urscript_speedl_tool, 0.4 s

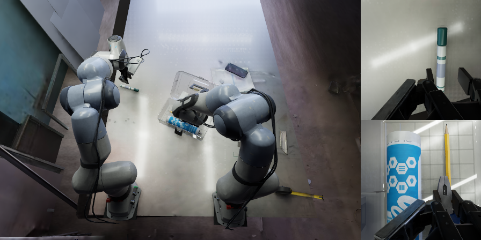R 35 1182 636, -30 94 15, 44 0 90, 22. L -336 1117 881, 1 100 -1, -33 0 -94, 42. Camera 1214, 1 89 46, 100 -1 0

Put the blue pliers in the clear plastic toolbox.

speedl(in_tool([0.000, 0.000, 0.000, 0.00, 0.00, 0.00]), a=5) # right
rq_move(254) # right
speedl(in_tool([0.000, 0.001, 0.001, 0.00, 0.00, 0.00]), a=5) # left
rq_move(134) # left
